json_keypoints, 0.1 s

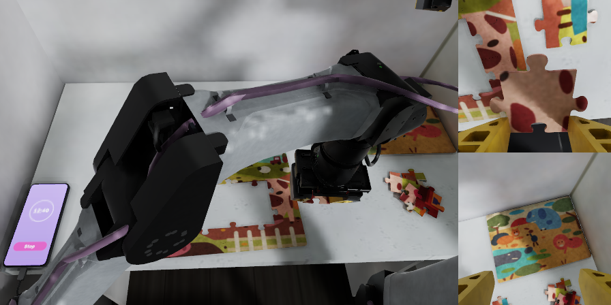R 353 -337 333, 61 -18 -77, -24 -97 4, 63. L 197 -177 88, 0 -1 -100, -9 -100 1, 43. Camera -37 -8 571, 56 -4 -83, -5 -100 2
{"right": {"points": [280.2, -315.5, 425.5, 363.2, -296.9, 331.2, 343.0, -377.5, 334.2]}, "left": {"points": [196.5, -176.4, 208.2, 193.8, -208.8, 88.4, 199.6, -145.8, 88.0]}}

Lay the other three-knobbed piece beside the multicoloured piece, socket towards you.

{"right": {"points": [280.2, -315.5, 425.5, 363.1, -297.3, 331.2, 343.1, -377.0, 334.1]}, "left": {"points": [175.2, -200.5, 206.2, 172.8, -228.7, 85.9, 174.3, -170.0, 86.5]}}
